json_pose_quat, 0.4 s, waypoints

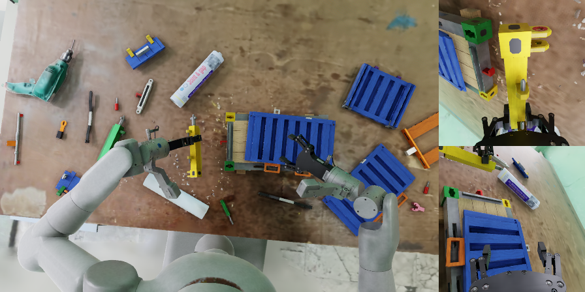R 404 -147 148, 44 80 -40, 77 -10 63, 71. L 396 138 89, 38 -50 -78, -17 79 -58, 22. Camera 265 32 1150, 12 2 -99, 16 -99 0
{"right": {"position": [0.404, -0.147, 0.148], "rotation": [0.086, -0.509, -0.664, -0.540], "gripper": 0.071}, "left": {"position": [0.396, 0.138, 0.089], "rotation": [0.158, -0.142, 0.934, -0.289], "gripper": 0.022}}

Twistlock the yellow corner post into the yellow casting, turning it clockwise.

{"right": {"rotation": [0.086, -0.510, -0.665, -0.540]}, "left": {"position": [0.389, 0.046, 0.130], "rotation": [0.099, -0.183, 0.859, -0.468], "gripper": 0.000}}
